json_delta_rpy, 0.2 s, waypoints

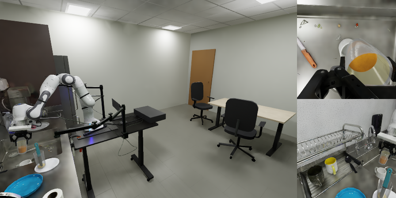R 580 173 304, 12 12 -99, 99 0 12, 66. Camera 267 1637 984, -54 -80 -26, -83 56 0

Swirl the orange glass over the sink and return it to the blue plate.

{"arm": {"position": {"x": -29.1, "y": 72.7, "z": 37.9}, "rotation": {"roll": -4.3, "pitch": 6.8, "yaw": -0.8}, "grip": 0.29}}
